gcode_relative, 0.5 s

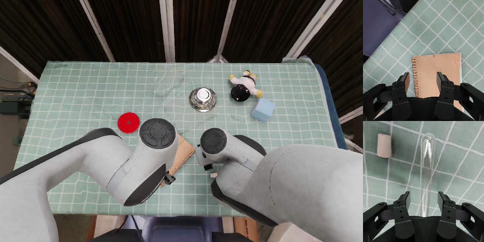R 391 -202 40, 9 -33 -94, 96 29 -1, 46. L 311 62 146, -9 10 -99, 72 69 0, 46. Camera 226 -18 826, 37 1 -93, 3 -100 0

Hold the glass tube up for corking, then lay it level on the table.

T1 G91 G1 X0.8 Y-4.1 Z-11.2
T2 G91 G1 X0.0 Y0.0 Z0.0 A0.0 B0.0 C0.0 S45.9
